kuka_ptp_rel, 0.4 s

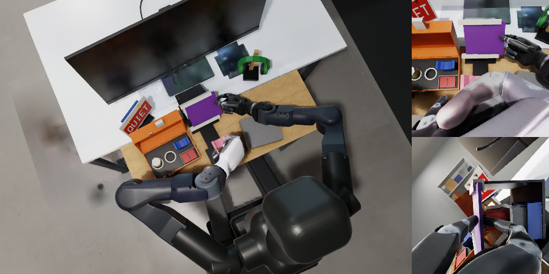R joints -57 -38 78 9 109 -6 -24, 537 -42 114, 32 94 14, 67 -12 -74, 4, tips 15 102 167, 16 125 181, 0 92 117, -19 97 120, -36 104 117. L joints -89 46 -64 -49 36 5 -54, 330 20 291, 59 1 -81, 1 -100 -1, 82, tips -8 73 167, -6 168 175, 10 97 113, 24 100 112, 41 104 109. Camera 177 167 1456, 18 -8 -98, -44 -90 0

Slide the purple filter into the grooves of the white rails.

R: PTP_REL {A1 0.39, A2 1.49, A3 -1.51, A4 0.01, A5 -0.94, A6 0.74, A7 -1.69}
R: GRIP(0.0)
L: GRIP(86.4)
